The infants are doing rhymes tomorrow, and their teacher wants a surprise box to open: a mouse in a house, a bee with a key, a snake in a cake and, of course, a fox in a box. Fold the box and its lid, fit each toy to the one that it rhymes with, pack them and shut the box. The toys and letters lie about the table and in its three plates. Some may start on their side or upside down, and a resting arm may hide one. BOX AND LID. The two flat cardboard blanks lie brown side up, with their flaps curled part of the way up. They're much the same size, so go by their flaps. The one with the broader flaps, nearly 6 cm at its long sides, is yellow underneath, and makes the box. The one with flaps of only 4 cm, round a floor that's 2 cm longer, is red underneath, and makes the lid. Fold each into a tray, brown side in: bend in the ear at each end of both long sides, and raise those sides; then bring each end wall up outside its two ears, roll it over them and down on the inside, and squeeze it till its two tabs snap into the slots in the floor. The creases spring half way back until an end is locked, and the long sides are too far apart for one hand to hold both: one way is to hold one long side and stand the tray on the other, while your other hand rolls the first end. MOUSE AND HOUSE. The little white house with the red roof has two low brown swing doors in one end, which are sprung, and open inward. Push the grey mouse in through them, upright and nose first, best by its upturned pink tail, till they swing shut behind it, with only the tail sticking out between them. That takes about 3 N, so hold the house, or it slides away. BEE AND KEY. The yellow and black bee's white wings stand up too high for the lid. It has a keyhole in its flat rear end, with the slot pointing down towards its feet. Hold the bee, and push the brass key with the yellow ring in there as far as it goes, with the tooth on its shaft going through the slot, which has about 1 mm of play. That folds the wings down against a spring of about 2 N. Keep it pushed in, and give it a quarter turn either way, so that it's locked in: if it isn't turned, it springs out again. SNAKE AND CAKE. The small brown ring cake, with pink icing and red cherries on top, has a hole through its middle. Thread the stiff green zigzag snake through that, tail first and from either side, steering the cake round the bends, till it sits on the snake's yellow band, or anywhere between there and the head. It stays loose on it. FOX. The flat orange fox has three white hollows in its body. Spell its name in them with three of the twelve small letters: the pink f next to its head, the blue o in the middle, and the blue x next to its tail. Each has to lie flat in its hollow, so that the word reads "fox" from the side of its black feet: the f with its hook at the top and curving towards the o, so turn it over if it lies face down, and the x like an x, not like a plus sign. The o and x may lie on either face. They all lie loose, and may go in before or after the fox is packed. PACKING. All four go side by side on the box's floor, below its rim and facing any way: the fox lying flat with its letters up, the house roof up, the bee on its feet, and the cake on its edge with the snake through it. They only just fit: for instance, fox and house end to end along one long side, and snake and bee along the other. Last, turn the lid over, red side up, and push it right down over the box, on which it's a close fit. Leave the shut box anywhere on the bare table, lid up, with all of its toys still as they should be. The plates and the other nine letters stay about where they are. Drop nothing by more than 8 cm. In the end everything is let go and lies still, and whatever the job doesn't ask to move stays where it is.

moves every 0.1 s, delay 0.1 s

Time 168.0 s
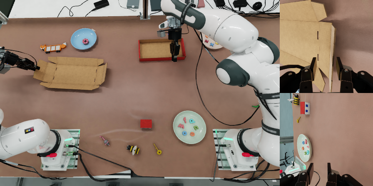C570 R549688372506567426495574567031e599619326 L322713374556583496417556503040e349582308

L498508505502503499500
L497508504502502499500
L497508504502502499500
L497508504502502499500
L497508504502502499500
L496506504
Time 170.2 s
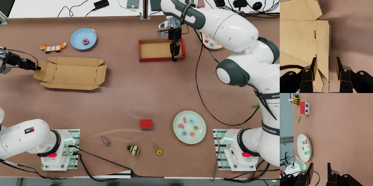C570 R549688372506567426495574567031e599619326 L322715375556583496418556505030e348584310

L500499500500500500477
L501499500500500500492
hold
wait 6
L513499495
L526498491
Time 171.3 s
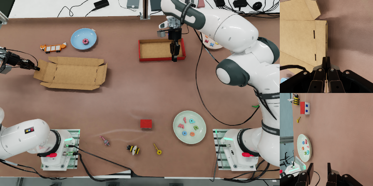C570 R549688372506567426495574567031e599619326 L322715375556582496418557505004e348584310

L539498486
L548497482500498501496
L550497481501498502496
L550497479501497503496
L550497478500497503496
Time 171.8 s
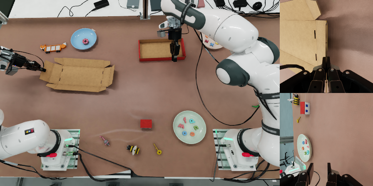C570 R549688372506567426495574567031e599619326 L333715373558581496419558506004e352580307

L549498477500496503496
L549498478499496503496
L549499478499496503496
L549499479499496503496
L548498479499495503496
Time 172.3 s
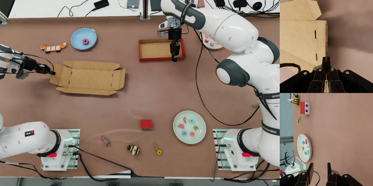C570 R549688372506567426495574567031e599619326 L351715366558581497419558506004e359573300

L548498479499495503496
L547498479499495503496
L547498479499496503496
L547498479499496503496
L547498480499496503496
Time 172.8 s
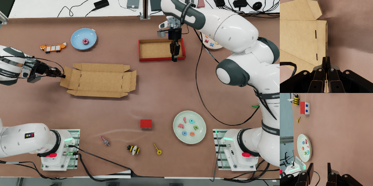C570 R549688372506567426495574567031e599619326 L371715360559581498419559505004e366568293

L546498480499496504496
L546498480499496504496
L545497481500496504496
L545497481500496503496
L545498480500496503496
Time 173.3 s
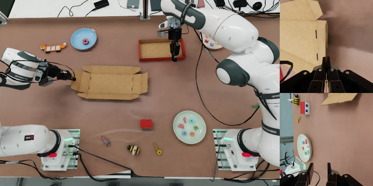C570 R549688372506567426495574567031e599619326 L389715355559581498419559503004e371565288

L544498480499496504496
L544498481499496504496
L544498482499496504496
L544498482499496504496
L543498482499496504496
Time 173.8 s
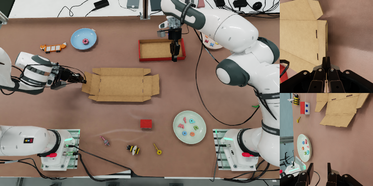C570 R549688372506567426495574567031e599619326 L408715350559581499419559502004e377564284

L543498482500496504496
L543498482500497503496
L542498483500497503496
L542498484499497504496
L541498485499496504496
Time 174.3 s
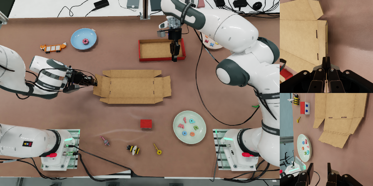C570 R549688372506567426495574567031e599619326 L426715345559581500419559501004e382563281

L543498486499496504496
L544498488500496503496
L544498490500496503496
L545499491500496503496
L545501492499497503496
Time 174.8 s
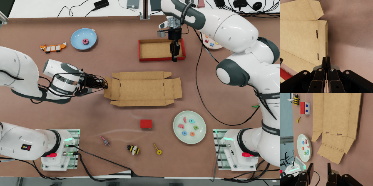C570 R549689372506567426495574567031e599619326 L444714340558581501419558499004e387563279

L546503493499497503496
L547506494499496503496
L547509495499496503496
L548511495498496503496
R502513499 L548512495498496503496
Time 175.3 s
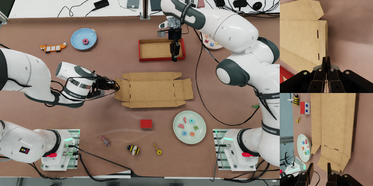C570 R549689372506567426495574567031e599619326 L461711336559581503419559499004e392564279

R504526499 L549512496498496503496
R505529498 L540512498498497503496
R508534497 L538512498498497503496
R509532497 L534512499498496503496
R509529497 L532511499498496503496
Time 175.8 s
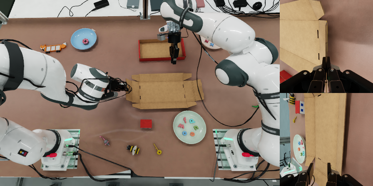C570 R550697372505567426495574567031e599620326 L478712334559581503419559498004e398567284

R507520497 L523510499499496503496
R507516497 L518510499499496503496
R506514498 L514509500499497503496
R506514498 L512509500499497503496
R506513498 L511509500499497503496
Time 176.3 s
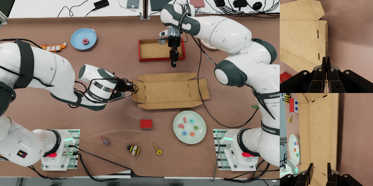C570 R551705372504567426495574567031e599621326 L486713334559581503419559497004e402570287

R507512498 L510509499499497503496
R507511499 L509509499499497503496
R507511499 L509508498499497503496
R507511499500499498500 L508508498499497503496
R506509499 L507508498499497504496
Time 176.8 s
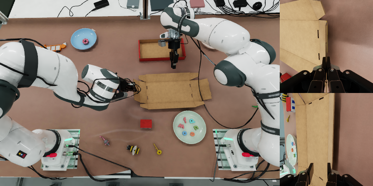C570 R552709372504567426495575566031e599622327 L489713334559581503419559497004e403571288

R506506499 L505508499499497504496
R505503500 L503508499499497503496
R504501501 L501508499499497503496
R504500501 L500508500499497503496
R504500501 L500508500499497503496
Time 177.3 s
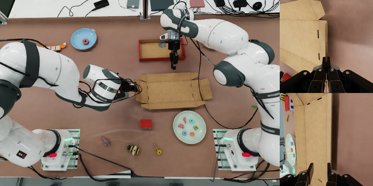C570 R552711371504566425496575566031e598623327 L490713334558581504419558496004e404571289

R504500501 L501507499499498503496
R503500500 L502505499
L501503500
hold
R499499499
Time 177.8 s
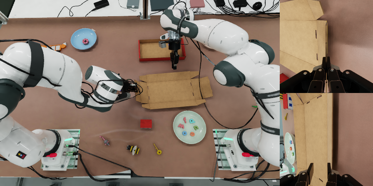C570 R553712372506567426496574567031e598623327 L491715334556583504418556493004e405572290

R499498499
hold
hold
hold
hold
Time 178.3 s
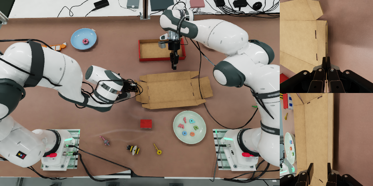C570 R553712371506567426496575567031e598623327 L491715334556583504417556493004e406573290

hold
hold
hold
hold
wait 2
R500511497 L498500499500500500526
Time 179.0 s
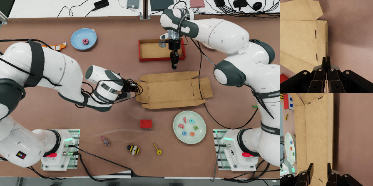C570 R553711372506567426496575567031e599623327 L491715334556583504417556494004e406573290

R500521495 L498500499500500500526
R500529493 L499500499500500500526
R500534491 L499499500500500499514
R500529489 L492486500
R500522488 L486474500
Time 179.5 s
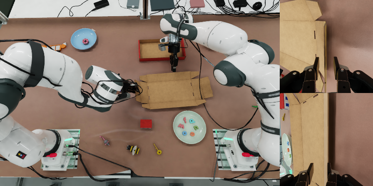C570 R553718369505566425496575566031e598623327 L490715334555583504417556494030e405572290

R500515489 L482465498
R500508492 L485466495
R500504494 L488465493
R500501495 L493467492
R500501496 L496469492
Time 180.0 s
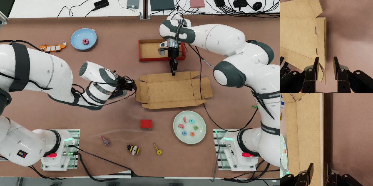C570 R553723366505566425496575566031e598622326 L486708335555583504417556494030e401568284

R500501496 L497472494
R500502497 L498476494
R500502497 L498478495
R500503497 L498480495
R500502497 L498480496
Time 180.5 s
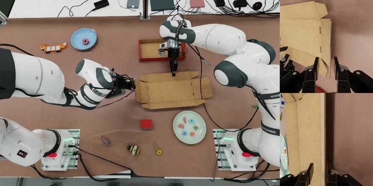C570 R553723365505566425496575566031e597620326 L485702334555583504417556494030e397565278

R500502498 L498480496
R500502498 L499482496
L499485496
L499487496
L499489496
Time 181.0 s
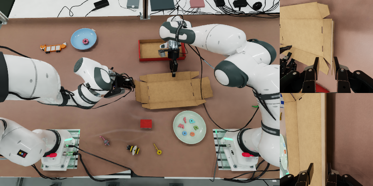C570 R553724364505566425496575566031e597620325 L485699334555583504417556494030e396564275

L500489496
L500489496
L500490497
R502500501 L499493498
R502500502 L499496499
